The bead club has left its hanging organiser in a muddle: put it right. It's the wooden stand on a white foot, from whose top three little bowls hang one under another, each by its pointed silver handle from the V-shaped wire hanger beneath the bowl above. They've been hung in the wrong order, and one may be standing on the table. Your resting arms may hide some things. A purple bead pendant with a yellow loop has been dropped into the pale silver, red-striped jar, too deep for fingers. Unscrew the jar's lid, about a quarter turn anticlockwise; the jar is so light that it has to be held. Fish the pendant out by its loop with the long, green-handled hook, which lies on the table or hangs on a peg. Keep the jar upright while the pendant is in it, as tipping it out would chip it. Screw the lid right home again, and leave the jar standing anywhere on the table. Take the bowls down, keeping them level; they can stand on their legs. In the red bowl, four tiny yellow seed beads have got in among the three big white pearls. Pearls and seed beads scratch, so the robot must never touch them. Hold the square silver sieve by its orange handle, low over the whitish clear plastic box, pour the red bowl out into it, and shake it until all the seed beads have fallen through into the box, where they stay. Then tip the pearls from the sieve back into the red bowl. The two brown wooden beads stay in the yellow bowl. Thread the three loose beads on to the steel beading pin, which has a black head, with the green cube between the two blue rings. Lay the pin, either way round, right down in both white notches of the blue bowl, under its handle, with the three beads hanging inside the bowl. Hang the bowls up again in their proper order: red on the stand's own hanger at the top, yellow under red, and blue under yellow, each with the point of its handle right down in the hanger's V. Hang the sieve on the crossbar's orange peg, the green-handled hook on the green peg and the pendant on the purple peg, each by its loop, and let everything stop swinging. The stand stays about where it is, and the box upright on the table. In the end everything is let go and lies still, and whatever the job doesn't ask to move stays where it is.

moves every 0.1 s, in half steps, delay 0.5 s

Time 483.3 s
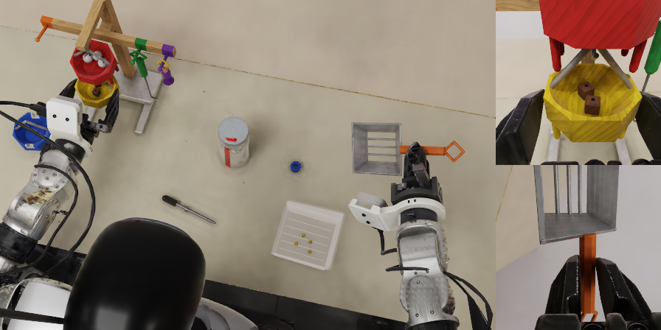C570 R560694326513527595455416530012e551672237 L439716363525511596597502475064e407715278

L506502499
L506500499
L506502499
L506502499
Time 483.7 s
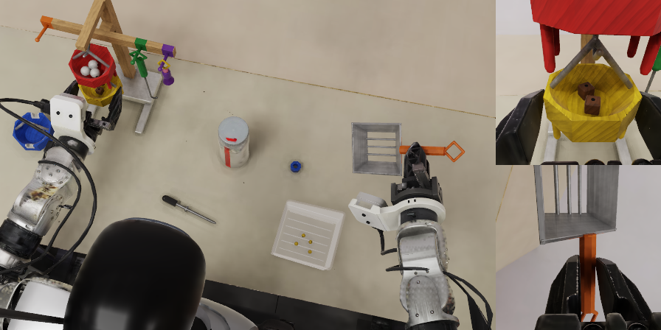C570 R560694326513527595455416530012e551672237 L440719365525512596597501475064e408715279

L504500499
hold
hold
hold
